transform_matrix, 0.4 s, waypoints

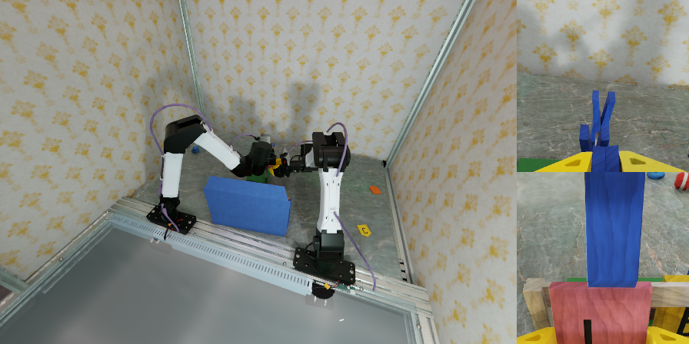R 382 -14 81, -7 97 -23, 100 8 1, 39. L 377 8 182, 99 5 -13, 7 -99 12, 11. Camera -395 -209 710, 73 25 -64, 32 -95 0
right matrix: -0.026 0.997 -0.072 0.382 0.224 0.076 0.972 -0.014 0.974 0.009 -0.225 0.081; gripper: 0.039
left matrix: 0.127 0.068 0.990 0.377 0.127 -0.991 0.051 0.008 0.984 0.119 -0.134 0.182; gripper: 0.011

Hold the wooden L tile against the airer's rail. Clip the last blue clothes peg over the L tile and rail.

right matrix: -0.023 0.997 -0.069 0.381 0.223 0.073 0.972 -0.013 0.974 0.007 -0.224 0.075; gripper: 0.034
left matrix: 0.119 0.085 0.989 0.377 0.124 -0.990 0.070 0.012 0.985 0.115 -0.128 0.180; gripper: 0.006
